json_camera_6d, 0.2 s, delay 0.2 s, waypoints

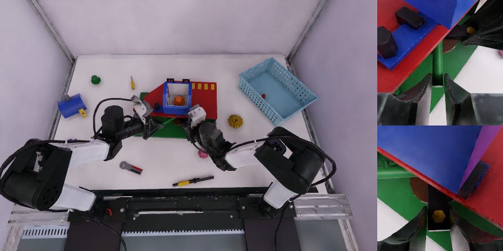R -5 -2 860, -53 -58 62, 83 -50 25, 26. L -114 -7 837, 81 -33 49, 56 68 -47, 13. Camera 837, 1 -47 -88
{"right": {"position": [-0.005, -0.002, 0.860], "rotation": [-0.165, -0.649, -0.743, 0.830, -0.498, 0.250], "gripper": 0.026}, "left": {"position": [-0.114, -0.007, 0.837], "rotation": [0.180, -0.656, -0.733, 0.561, 0.680, -0.472], "gripper": 0.013}}

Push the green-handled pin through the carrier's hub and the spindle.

{"right": {"position": [-0.005, -0.002, 0.860], "rotation": [-0.160, -0.649, -0.744, 0.828, -0.498, 0.256], "gripper": 0.000}, "left": {"position": [-0.106, -0.014, 0.841], "rotation": [0.178, -0.668, -0.722, 0.564, 0.671, -0.481], "gripper": 0.000}}
